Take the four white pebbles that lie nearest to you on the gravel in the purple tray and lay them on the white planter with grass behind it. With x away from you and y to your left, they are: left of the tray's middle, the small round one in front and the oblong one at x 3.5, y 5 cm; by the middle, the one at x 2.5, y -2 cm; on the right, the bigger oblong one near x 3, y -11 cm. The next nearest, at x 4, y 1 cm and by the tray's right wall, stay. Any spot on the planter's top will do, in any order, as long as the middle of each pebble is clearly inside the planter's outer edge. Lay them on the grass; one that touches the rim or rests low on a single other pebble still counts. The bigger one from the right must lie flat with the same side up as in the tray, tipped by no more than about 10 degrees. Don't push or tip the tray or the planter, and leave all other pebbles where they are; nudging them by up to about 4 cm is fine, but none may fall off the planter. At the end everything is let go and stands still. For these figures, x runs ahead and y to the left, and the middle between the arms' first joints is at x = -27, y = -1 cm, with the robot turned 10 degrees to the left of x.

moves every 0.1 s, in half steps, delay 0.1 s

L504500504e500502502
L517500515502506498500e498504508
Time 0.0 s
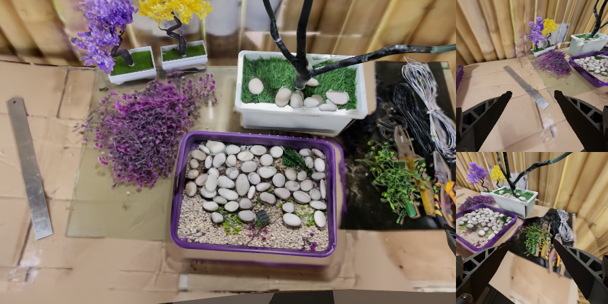C567 R595667295468559574592500539082e563649191 L393667293528558577594500466083e430650191

L536500532504512494500e493508518
L555500549507516490500e490514529
L572498560507522488500e488516537
L590494570509526489500e483518547
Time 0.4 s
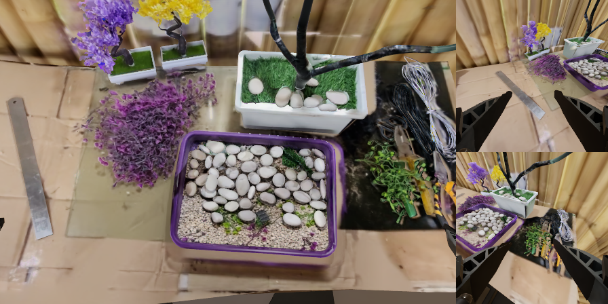C567 R595667295468559574592500539082e563649191 L403667301539553575590496456083e428652196

L606490576509530489500e483520555
L620486577509536487500e480520563
L630480574509540489500e476518571
L640476569509542490500e477514575
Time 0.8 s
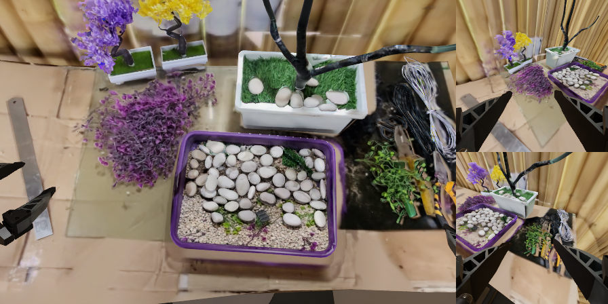C567 R595667295468559574592500539082e563649191 L427665316561545566576492435083e425656207

L651474557506546494500e477510579
L654474545506548496500e477506583
L652476531506548500500e477500585
L647482515504550504500e477494585
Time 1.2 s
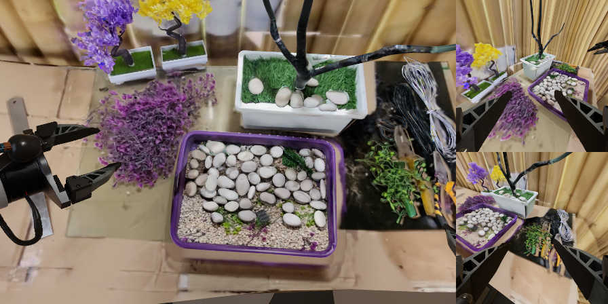C567 R595667295468559574592500539082e563649191 L458660325580540544551492414083e420657223

L640490500501550510500e475488587
L627500490501548514500e475484585
L614510477501546518500e477478579
L594522470499544522500e477474575
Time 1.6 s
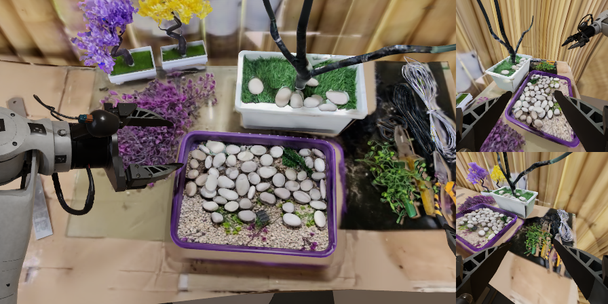C567 R595667295468559574592500539082e563649191 L484661323587548515520495402083e416654238

L574532464499540524500e478470573
L554540463498536526500e478466565
L538548462496532528500e478464561
L520552465496528530500e481462557
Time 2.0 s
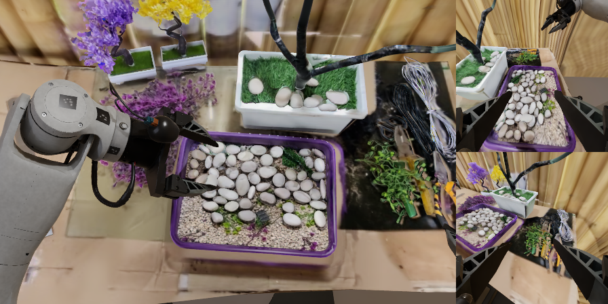C567 R595667295468559574592500539082e563649191 L497669314578562491494494400083e412648251

L504554470498526530500e481464551
L490552473498522528500e483464543
L481548477496518526500e484466537
L475544480497514524500e486470531
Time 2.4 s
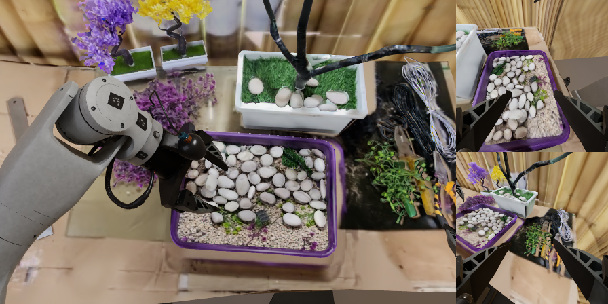C567 R595667295468559574592500539082e563649191 L497680308562575479480489403083e408642260

L475538486499512522500e488474525
L477532491499510518500e491478521
L480522495499506514500e493484516
L486512497500502508500e496490508
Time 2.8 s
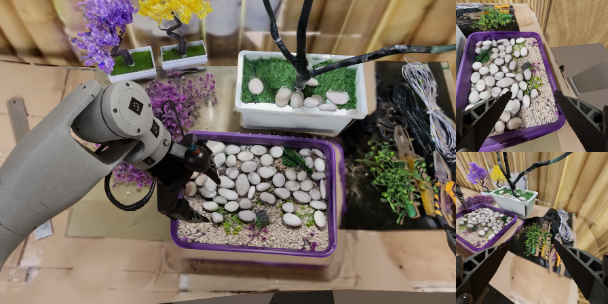C567 R595667295468559574592500539082e563649191 L492686306551582474475485404083e406637264

L494504500e498496504
L496502500
hold
hold
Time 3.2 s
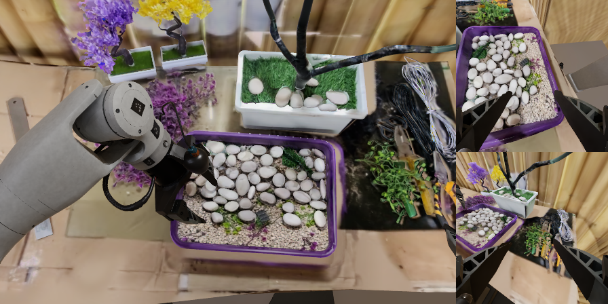C567 R595667295468559574592500539082e563649191 L491687306549583474475484404083e406637265

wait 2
L502510496500504500494
L504520492500508500494
L508524492500508500488
L508524492500508502488e497480520
L508524492500508502488e493474524
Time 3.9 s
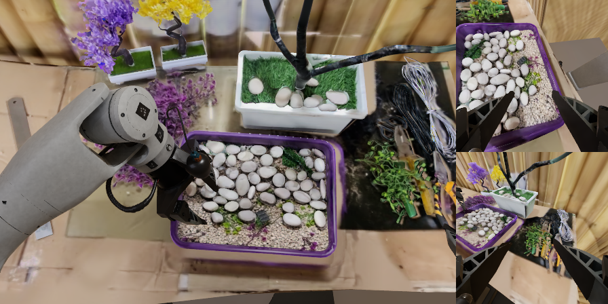C567 R595667295468559574592500539082e563649191 L493691303548582471470484406068e407636266

L500522498502508502488
L502520496502508500488
L506522492500508500488
L509524490500508502488e503484520
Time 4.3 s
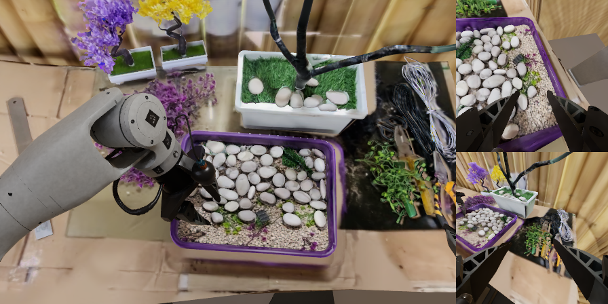C567 R595667295468559574592500539082e563649191 L494695303546583469465485408052e407634269

L506524492500508502488e501480522
L498512500502506502488
L502510502502502500488
L506512496500500500492
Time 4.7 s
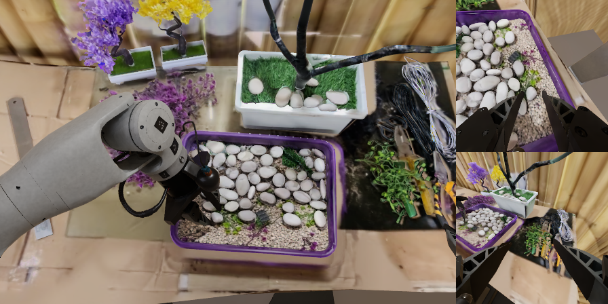C567 R595667295468559574592500539082e563649191 L494699302544584467462485409034e407632271

L504512494e500490508
L502512494e497486510
L498504502502502500494
L498502504502500500494
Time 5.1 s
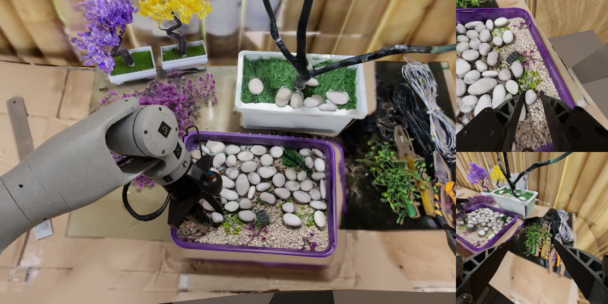C567 R595667295468559574592500539082e563649191 L496701301544583467461484409029e407631272

L498502502500500500488
L500502500500500500488
L500502500500500502488
L500500500500500502489
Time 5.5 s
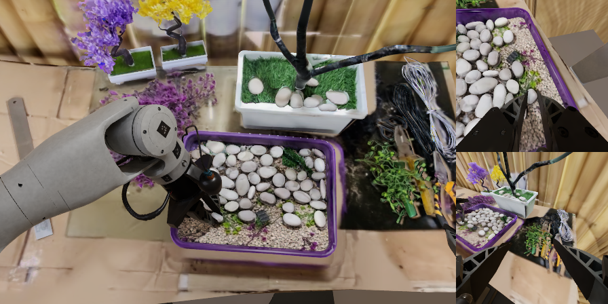C567 R595667295468559574592500539082e563649191 L495701301544583467462484409019e407631272

L500500500500500500494
L500500500500500500494
L500494500500500500494
L500488500500500500504
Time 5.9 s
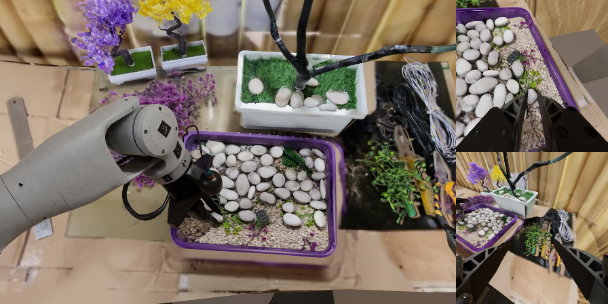C567 R595667295468559574592500539082e563649191 L495701301544583467462484409019e407630272

L498482500
L500476502
L500476502e491478511
L500476500e489474511
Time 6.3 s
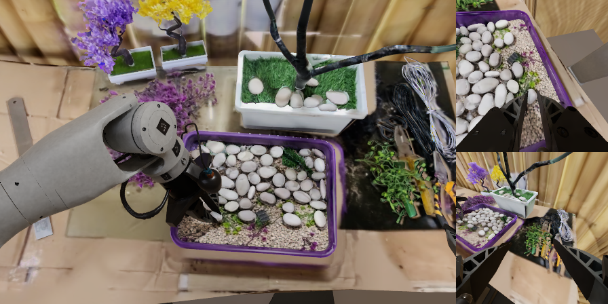C567 R595667295468559574592500539082e563649191 L495697301544583467462484409019e406629273

L496478504
L498476502
L498484500
L500490500
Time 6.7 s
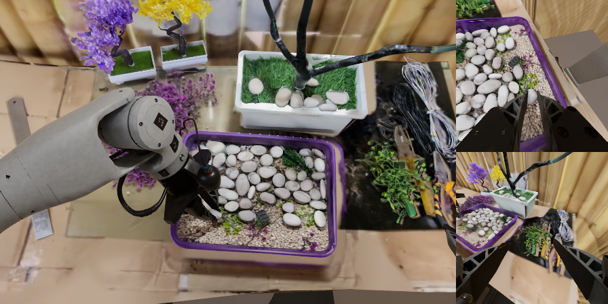C567 R595667295468559574592500539082e563649191 L495694301544584467462485409019e405626274

L500494500
L502496500
L502496500
L502496500
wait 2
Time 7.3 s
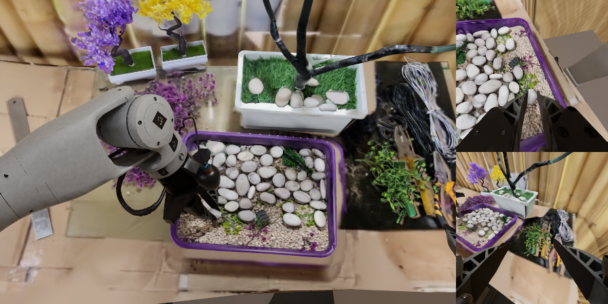C567 R595667295468559574592500539082e563649191 L495694301544584467462484409019e405626274

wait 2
L517492525504492498500e508502504
L553468589512470495500e529506518
L586438663521444489500e552510531
L596410702523430485500e572512538
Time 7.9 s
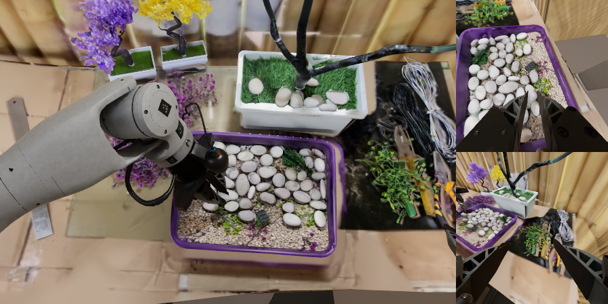C567 R595667295468559574592500539082e563649191 L504688319552584484483493402019e410627277

L580402695517430487500e578510539
L557414654509440489500e572506532
L533444592503462490500e547504519
L514476535500486496500e520502507
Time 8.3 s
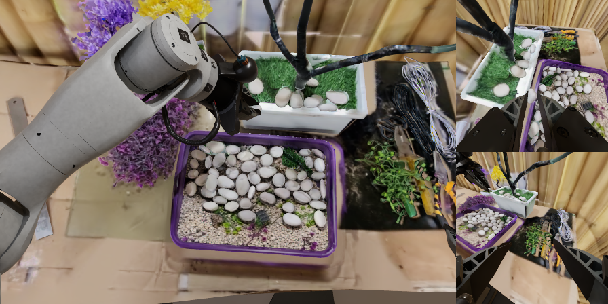C567 R595667295468559574592500539082e563649191 L515671350558580514524500403019e422628283

L502498508
hold
hold
hold
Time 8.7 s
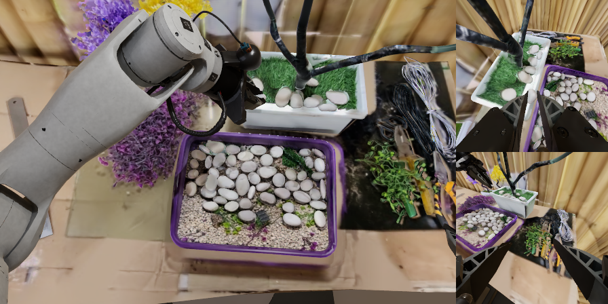C567 R595667295468559574592500539082e563649191 L516671351558580515525500403019e424628284

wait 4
L504506508
L509512515
L511516517
L511516517
L511518519
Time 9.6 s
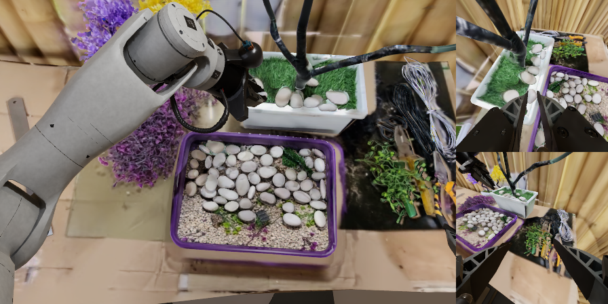C567 R595667295468559574592500539082e563649191 L517674354558580515525500403019e427628285

L511518517
L511518515
L511518517
L511520515
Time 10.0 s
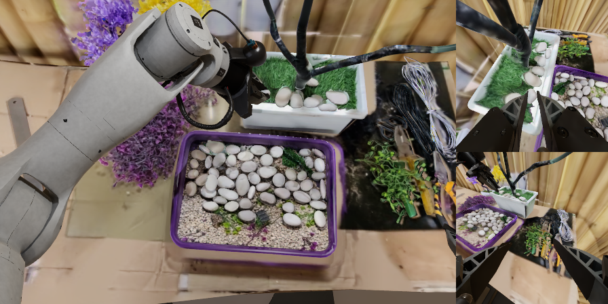C567 R595667295468559574592500539082e563649191 L519677357558580515525499403019e431628286

L509522513
L508520508
L506518506
L504512504
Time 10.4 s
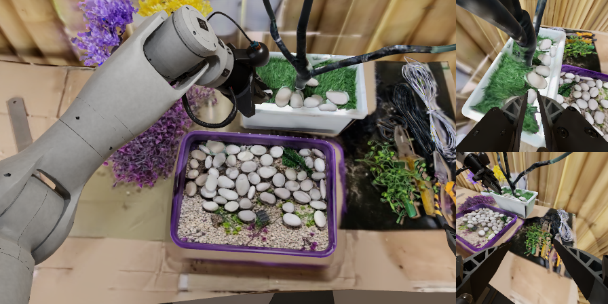C567 R595667295468559574592500539082e563649191 L521681359558580515525500403019e434628286

L502510502
L502506500502500500514
L502504500500500500512
L502502498500500500507
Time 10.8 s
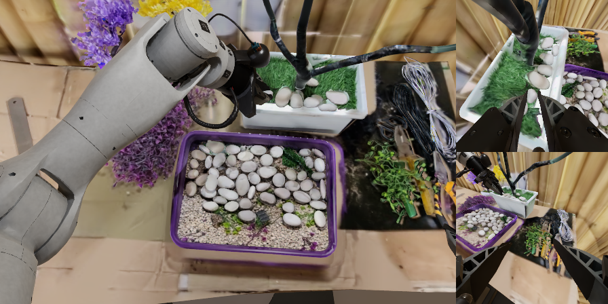C567 R595667295468559574592500539082e563649191 L521683360558580515526500403029e435628287

hold
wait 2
L498494498
L496488496
L492482494
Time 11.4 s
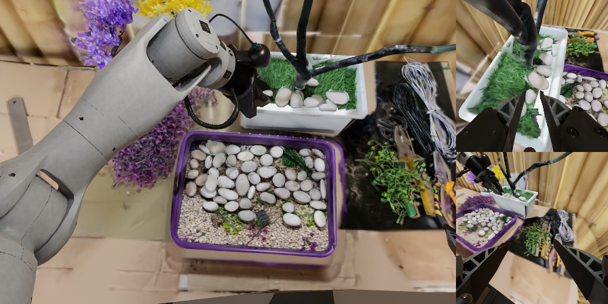C567 R595667295468559574592500539082e563649191 L521682359558580516526500403029e434628286

L491478489
L491476487
L491478485e474492498
L489482483e472492498
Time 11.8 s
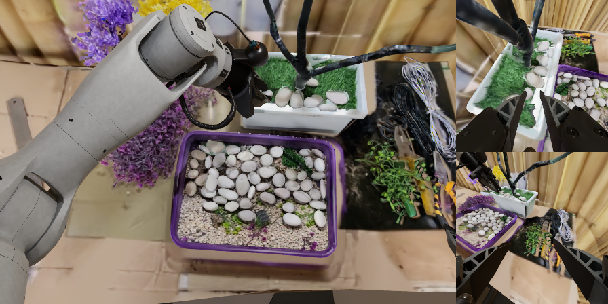C567 R595667295468559574592500539082e563649191 L519677357559580515526499403029e430628286

L485482487
L487482485
L487482483
L487484483
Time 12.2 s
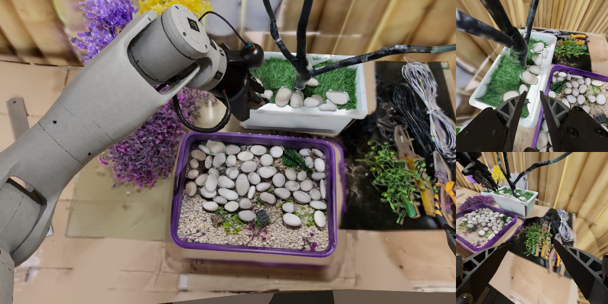C567 R595667295468559574592500539082e563649191 L517674353558580515525500403029e425627285

L487484483
L487486481
L487486481
L487486481
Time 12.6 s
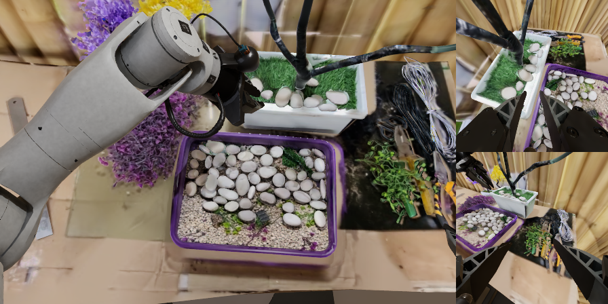C567 R595667295468559574592500539082e563649191 L514671350558580515525500403029e421627283

L487486481
L493492490e482490497
L496498496e490490501
hold
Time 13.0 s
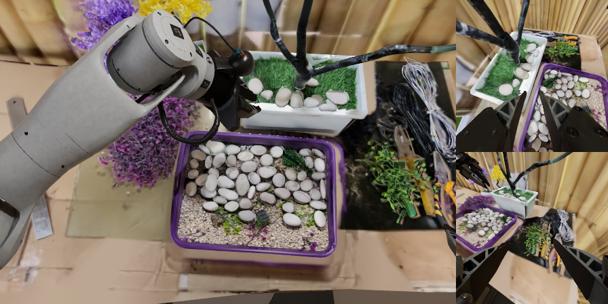C567 R595667295468559574592500539082e563649191 L513670347558580515526500403029e418627282

hold
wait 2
L492508494e490502493
L470534472498502498500e468512474
L441568440494502498500e437520446
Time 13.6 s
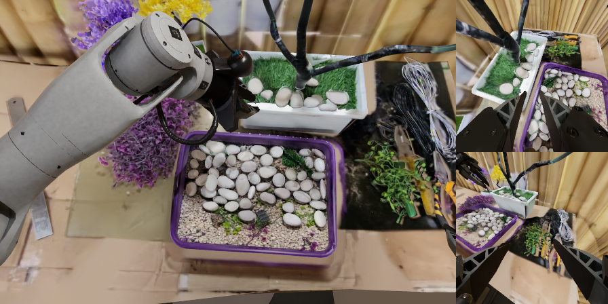C567 R595667295468559574592500539082e563649191 L511671346559579515525500403029e414627278

L417594407488500497500e415522421
L411600378484500497500e406514404
L414592363484500497500e408500398
L426574361484502497500e420488405
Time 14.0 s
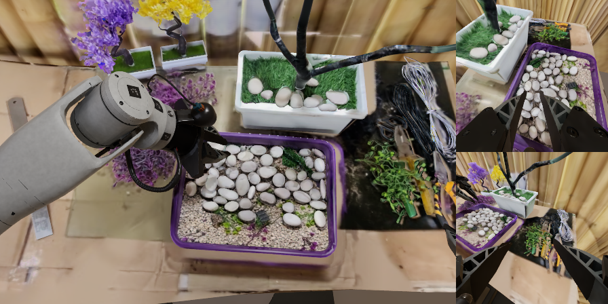C567 R595667295468559574592500539082e563649191 L496687325562578509524493403029e399629265

L443554380484500497500e439482422
L465532422488500499500e463486452
L484516463e485494479
L497504490
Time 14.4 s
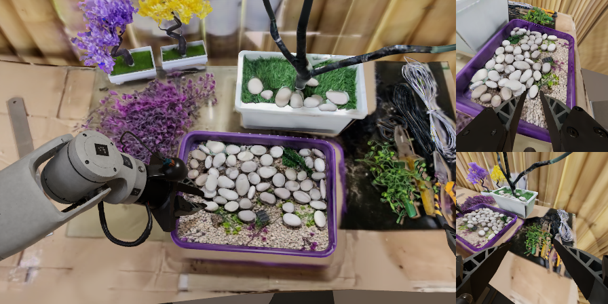C567 R595667295468559574592500539082e563649191 L488695308563578503523485404029e390627253

hold
hold
hold
hold
hold
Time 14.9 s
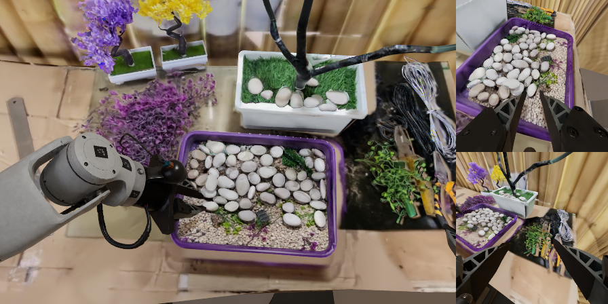C567 R595667295468559574592500539082e563649191 L488695308563578503523485404029e390627253

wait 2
L506508500
L512518501
L514526501
L514528499
L512524499
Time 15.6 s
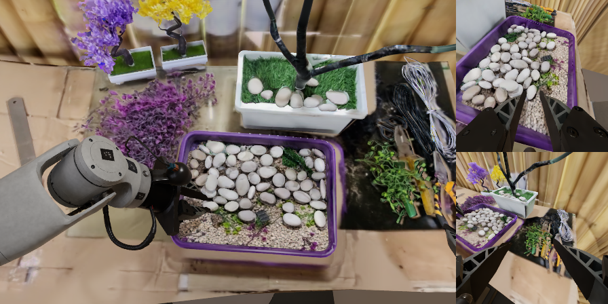C567 R595667295468559574592500539082e563649191 L490698308563577503523485404029e392629253

L510520499
L506514500
L504510500
L502508502502500500494
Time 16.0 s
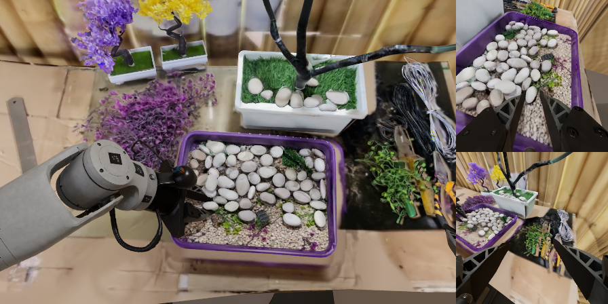C567 R595667295468559574592500539082e563649191 L492701308563577503523485404029e393631254

L500506502502500500494
L500504500500500500488
L500504500500498500488
L500504500500498502489
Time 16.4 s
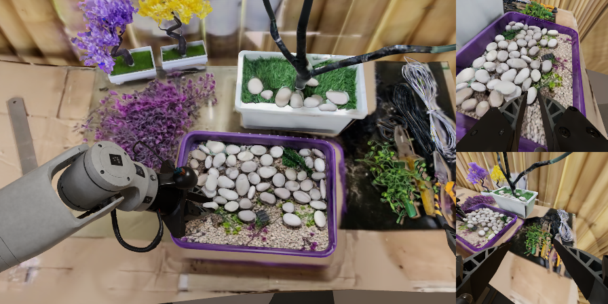C567 R595667295468559574592500539082e563649191 L492701308564577503523485404020e393631254

L500502500500500502489
L500502500500500500494
L498502500500500500494
L498496500498500500494
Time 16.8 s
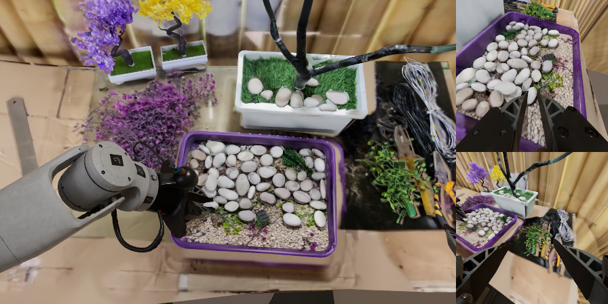C567 R595667295468559574592500539082e563649191 L492701308564577504523486404019e393631254

L498490498498500500504
L498482500
L500474502
L502468504
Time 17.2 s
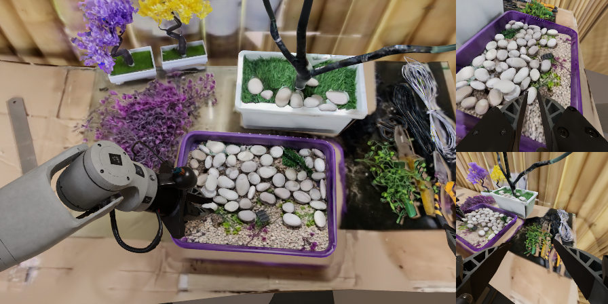C567 R595667295468559574592500539082e563649191 L492699307563578503523484404019e393630254

L502468504
L500468504
L500468504
L500468506
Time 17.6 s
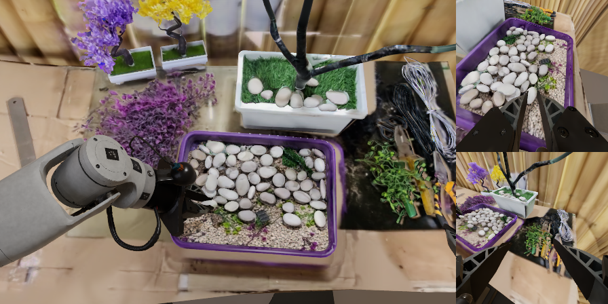C567 R595667295468559574592500539082e563649191 L492694307563578503523484404019e391629254

L500470504
L500468504
L500468504
L502478504
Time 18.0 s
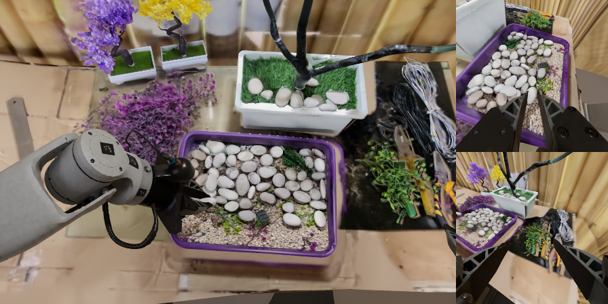C567 R595667295468559574592500539082e563649191 L491690307563578503523484404019e391627254

L502488504e496488508
L502494502e496490506
L500494504
L500494504
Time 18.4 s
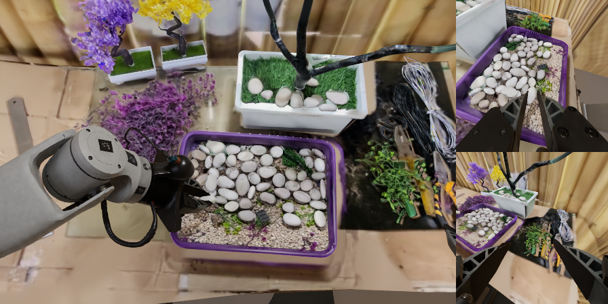C567 R595667295468559574592500539082e563649191 L491689308563577503523484404019e390626255

L500494502
L502496502
L502496502
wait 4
L517494523504498496500e507502512
L557474584513490483500e527502546
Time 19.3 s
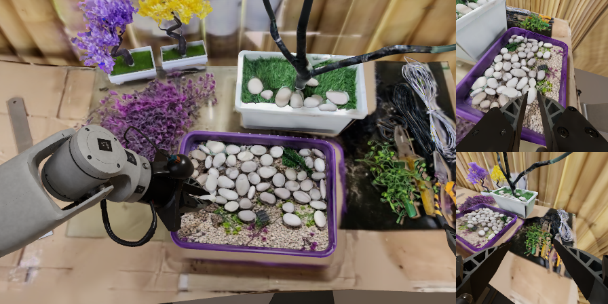C567 R595667295468559574592500539082e563649191 L493687309564576504523486404019e392625258

L597448654522478471500e553494585
L614420705528468468500e573476613
L605400719532464472500e583456617
L576400695529466480500e576446599
